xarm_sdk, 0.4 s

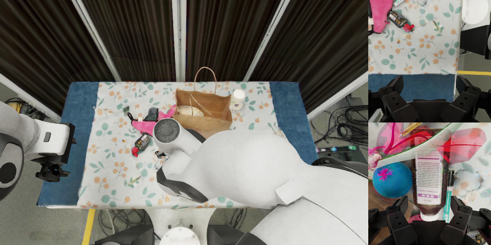R 420 23 59, 12 2 -99, -56 82 -5, 69. L 329 307 302, 0 0 -100, -100 0 0, 85. Camera 200 -37 872, 38 1 -92, 0 -100 -2
right.set_servo_cartesian([419.9, 23.1, 59.3, -177.1, 6.3, -145.3])
right.set_gripper_position(688)
left.set_servo_cartesian([328.9, 307.4, 301.9, 179.9, -0.2, -89.8])
left.set_gripper_position(848)

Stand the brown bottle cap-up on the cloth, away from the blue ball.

right.set_servo_cartesian([427.6, 28.5, 34.3, -177.5, 6.5, -146.3])
right.set_gripper_position(689)
left.set_servo_cartesian([329.0, 307.3, 302.0, 179.9, -0.2, -89.9])
left.set_gripper_position(850)
